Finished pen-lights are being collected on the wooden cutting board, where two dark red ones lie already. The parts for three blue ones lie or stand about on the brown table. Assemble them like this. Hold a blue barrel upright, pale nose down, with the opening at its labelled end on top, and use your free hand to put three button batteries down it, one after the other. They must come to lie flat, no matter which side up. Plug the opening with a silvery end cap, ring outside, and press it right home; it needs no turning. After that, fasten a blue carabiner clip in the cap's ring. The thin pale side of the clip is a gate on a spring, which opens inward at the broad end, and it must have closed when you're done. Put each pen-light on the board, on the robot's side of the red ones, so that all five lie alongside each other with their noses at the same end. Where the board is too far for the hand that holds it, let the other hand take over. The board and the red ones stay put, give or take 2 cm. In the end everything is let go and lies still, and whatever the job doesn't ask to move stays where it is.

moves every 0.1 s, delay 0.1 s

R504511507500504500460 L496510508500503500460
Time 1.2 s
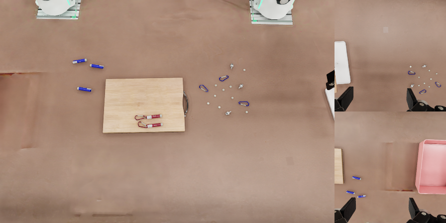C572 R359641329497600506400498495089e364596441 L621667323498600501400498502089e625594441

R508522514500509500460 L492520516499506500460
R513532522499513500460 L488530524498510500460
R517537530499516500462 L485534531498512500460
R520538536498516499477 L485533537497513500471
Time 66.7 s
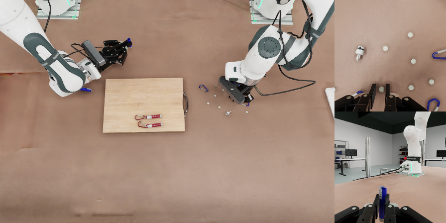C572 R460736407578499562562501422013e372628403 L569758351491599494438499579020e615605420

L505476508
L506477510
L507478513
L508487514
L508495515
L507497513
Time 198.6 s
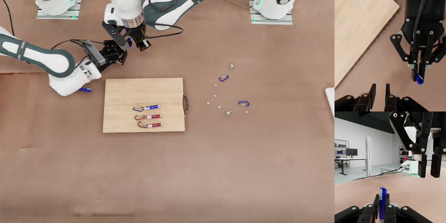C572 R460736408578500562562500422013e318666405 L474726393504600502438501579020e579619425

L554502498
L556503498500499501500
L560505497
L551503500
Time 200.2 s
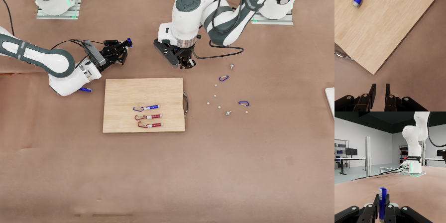C572 R460736408578500562562500422013e318666405 L513737379497600498440499580020e600604429

L555504497499497501500
L556504496499497501500
L561505494498497501500
L552503497498497500500
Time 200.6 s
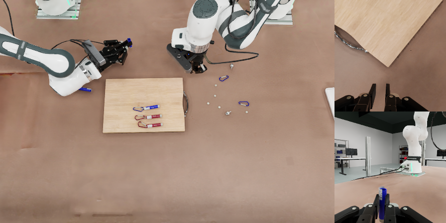C572 R460736408578500562562500422013e318666405 L525741375494600497440499580020e604602430

L554503497498496500500
L555504497498497500500
L560505495498497501500
L552503498499497501500
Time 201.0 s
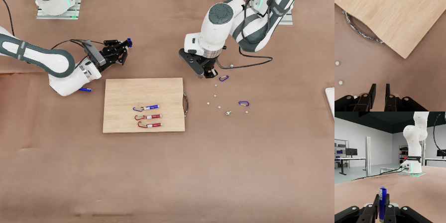C572 R460736408578500562562500422013e318666405 L533743372493600496440499580020e607601430

L554505498499496501500
L552506499498496500500
L544504502498496500500
L539509504499497499500
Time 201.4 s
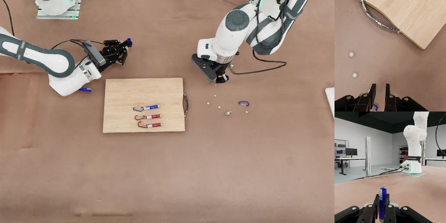C572 R460736407578500562562500422013e318666405 L544747368491599495440498580020e610600429

L533512505499497499500
L527511506
L523514506
L518517507
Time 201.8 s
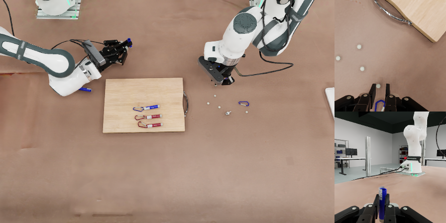C572 R460736407578500562562500422013e318666405 L550750367491599494439499579020e611601428

L515516508
L513515508500497499500
L512514508500496499500
L512512507500495499500
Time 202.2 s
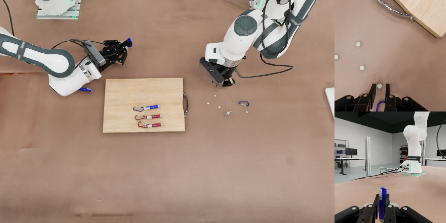C572 R460736407578500562562500422013e318666405 L551753367491599494441500581020e611602426

L512510507500495499500
L512509506500495499500
L512508505500495499500
L512507505500495499500
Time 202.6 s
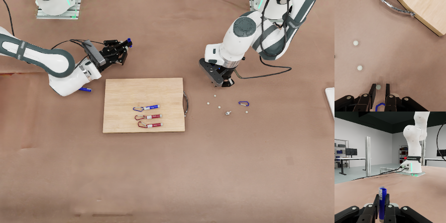C572 R460736407578500562562500422013e318666405 L551756368491599494441500581020e610603425

L512507505500495499500
L511506505501495499500
L511506505501495499500
L511506505500495499500
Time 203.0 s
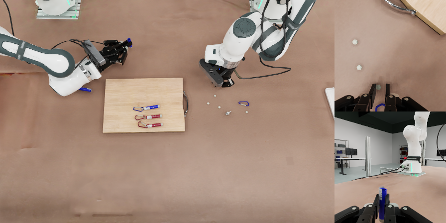C572 R460736407578500562562500422013e318666405 L552757368491599494441500581020e610603424

L511506504500495499500
L511506504500495499500
L511505504500495499500
L510504504500495499500
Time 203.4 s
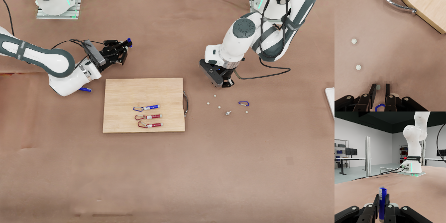C572 R460736407578500562562500422013e318666405 L552757368491599494441500581020e609604424

L510503504500495499500
L510503504500495500500
L509503504500496500500
L508502505
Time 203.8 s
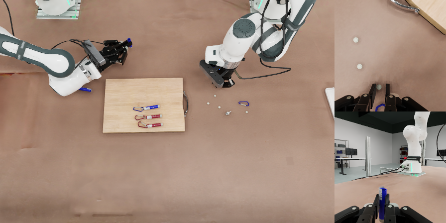C572 R460736407578500562562500422013e318666405 L552758368491599493439500579020e609604424

L508502505
L508502505
L508502505
L508502505
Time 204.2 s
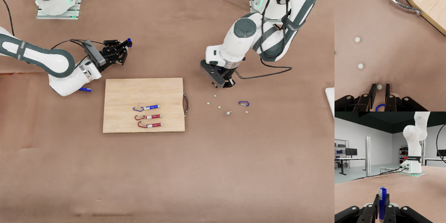C572 R460736407578500562562500422013e318666405 L552758367490599493438500578020e609604424

L508502505501500499480
L508502505501500499480
L508502505501500499482
L508503505501500499493
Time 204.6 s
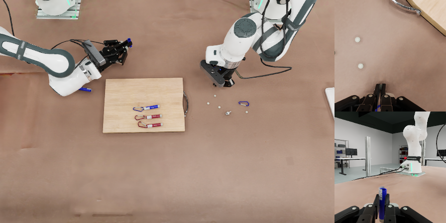C572 R460736407578500562562500422013e318666405 L552758367490599492438500578007e609604424

L508503505501500499493
L508502505501500499493
L508502505
L508502505
L508502505
L508502505
L508489505
L508476505
L502460508502500498493
L494444510502500497493
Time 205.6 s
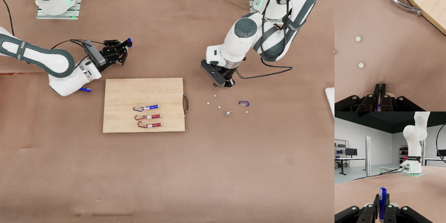C572 R460736407578500562562500422013e318666405 L553757368490599493437499578007e610603425

L480444515501502497493
L470450518501502497493
L462461521501503497493
L457470521502501498493
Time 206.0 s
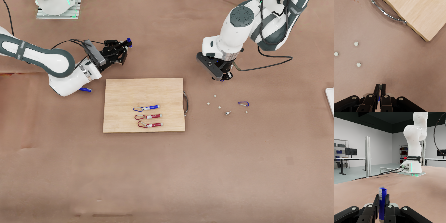C572 R460736407578500562562500422013e318666405 L548745371493600494437500578007e610598433

L453475521
L452477520503499499493
L452477520503499498493
L451477520503500498493
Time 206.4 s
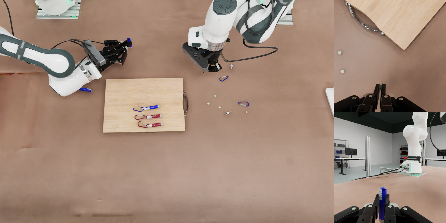C572 R460736407578500562562500422013e318666405 L537741376494600494438501578007e608598436

L449478520503500499493
L448480519503500499493
L448483519504500499493
L448484518504500498493
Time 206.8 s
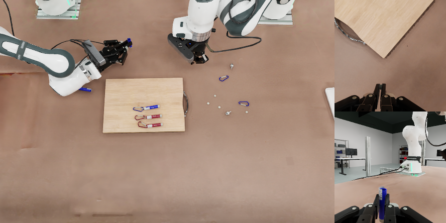C572 R460736407578500562562500422013e318666405 L523734383496600495437502578007e604598438

L447485518504500498493
L447484518504501498493
L446484518504501498493
L446483518504501498493
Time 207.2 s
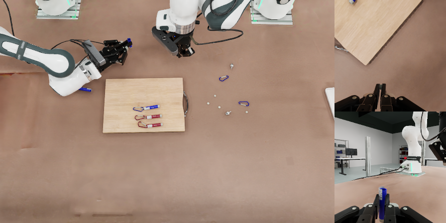C572 R460736407578500562562500422013e318666405 L510731388498600496437501578007e600600436

L446483518503501498493
L446482518503501499493
L446483519503500499493
L446482519504500498493
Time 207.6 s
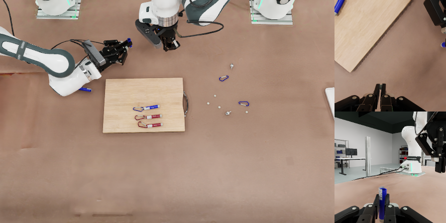C572 R460736407578500562562500422013e318666405 L497727393499600497437502578007e594604434

L446482520504500498493
L445485520504501498493
L444489520504501499493
L445492519504501498493
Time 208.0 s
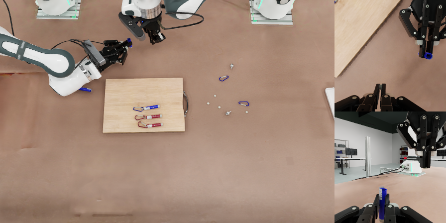C572 R460736407578500562562500422013e318666405 L484723399501600499437502578007e587609432

L447497518504500498493
L452499515504500498493
L458501512503500499493
L464500509503500499493
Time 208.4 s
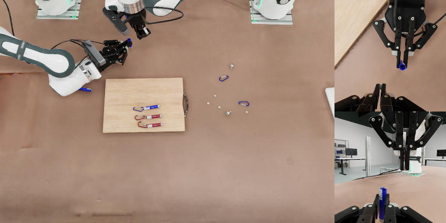C572 R460736407578500562562500422013e318666405 L472724404502600500437501578007e579615430

L471498507
L477494505
L483495504
L487496502
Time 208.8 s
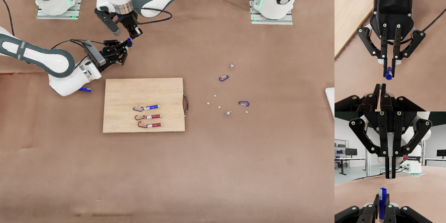C572 R460736407578500562562500422013e318666405 L464727407503600501437501578007e573622430

L490498502
L492500502
L492498502
L492497502
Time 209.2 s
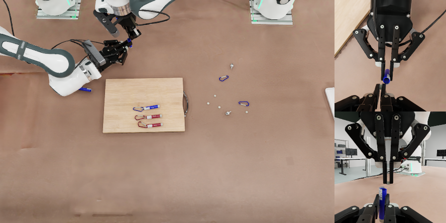C572 R460736407578500562562500422013e318666405 L463729407503600501437501578007e571624429

L491496502
L491494502
L491493502
L490492502
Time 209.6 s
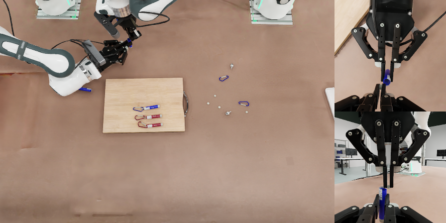C572 R460736407578500562562500422013e318666405 L463731407504600501437502578007e571625429

L490491502
L490491502
L490491502
L492492502
L496495502
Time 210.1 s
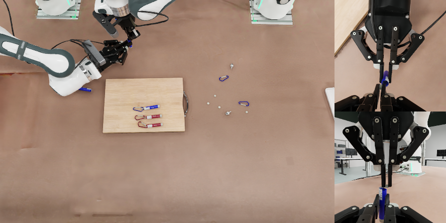C572 R460736407578500562562500422013e318666405 L462729407503600501437501578007e570625429

L499497503
L501499503
L501500503
L501500503
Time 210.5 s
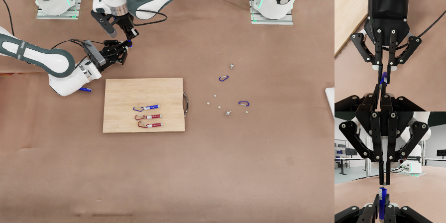C572 R460736407578500562562500422013e318666405 L461728407503600501437501578007e570625429

L501500502
hold
hold
hold
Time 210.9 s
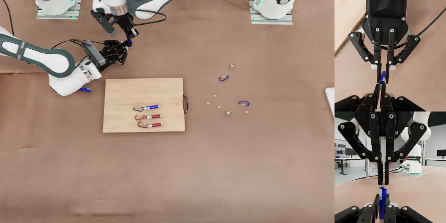C572 R460736407578500562562500422013e318666405 L461729408503600502437501578007e570626429

hold
hold
hold
hold
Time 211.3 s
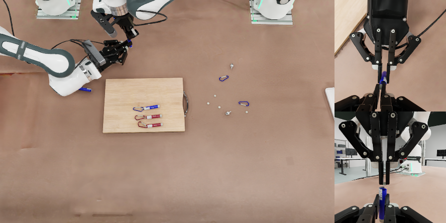C572 R460736407578500562562500422013e318666405 L461728407503600502437500578007e570626429

hold
L501502502
L502504502
L502505501
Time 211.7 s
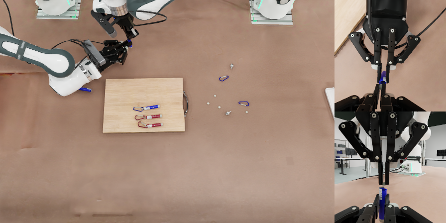C572 R460736407578500562562500422013e318666405 L461729407503600502437500578007e570626429

L502506501
L502506501
L501505500
L501504500
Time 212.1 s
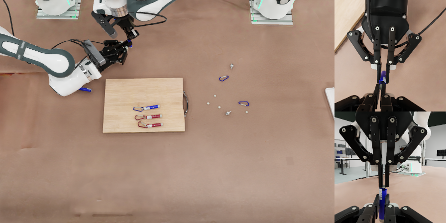C572 R460736407578500562562500422013e318666405 L461730408504600503437500578007e570626429

L500504500
L499503499
L498503498
L496503498
L495503497
L495503497
L495503497
L495503498
L495503498
L495503498
L496503498
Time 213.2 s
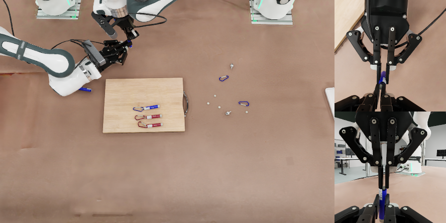C572 R460736407578500562562500422013e318666405 L461730408504600503437500578007e569627429

L497503499
L498503499
L500502499
hold
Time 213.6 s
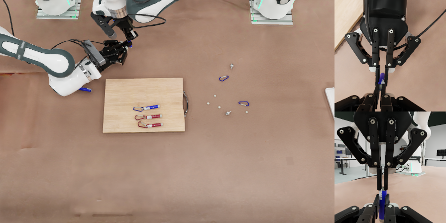C572 R460736407578500562562500422013e318666405 L460731408503600504437499578007e569627428

hold
hold
hold
hold
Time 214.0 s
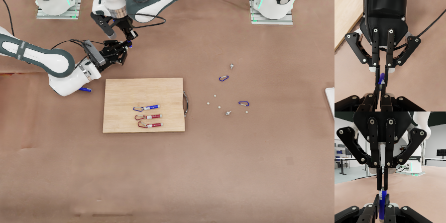C572 R460737408578500562562501422013e318666405 L460731408503600503437500578007e569628429

L502499500
L504498502
L504498502500500500514
L504498502500500500513
L504498502500500500513
L505498501
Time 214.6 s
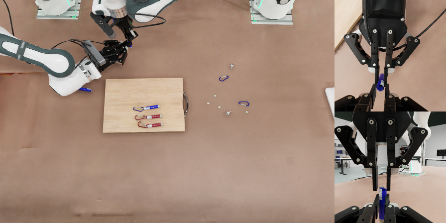C572 R460736407578500562562500422013e318666405 L460731408503600503437499578019e569628429

R498502500 L504484501
R498504500 L504470501
R498504500 L505463499
R498504500 L508458499
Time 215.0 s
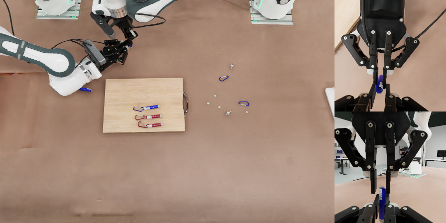C572 R461735407578500562562500422013e318666405 L459730408503600503437500578020e569627429

R498504500 L518465493
R498503500 L527475486
R499502499 L538487479
L547496476501500499500
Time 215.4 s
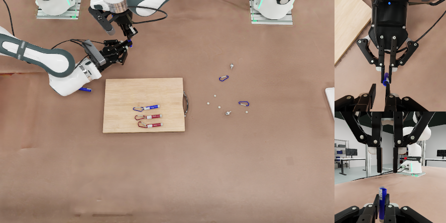C572 R460736408578500562562500422013e318666405 L461723404502600501438500578020e572623429

L551500475
L541498485
L543497489500500501500
L544498491
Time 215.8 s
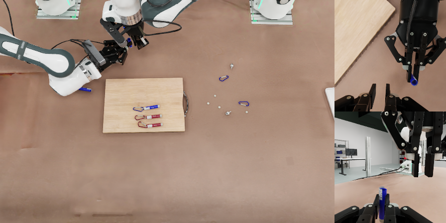C572 R460736408578500562562501422013e317666405 L470725395502600501438500578020e577620427

L549499490499500502500
L542497494
L545498493
L546499493
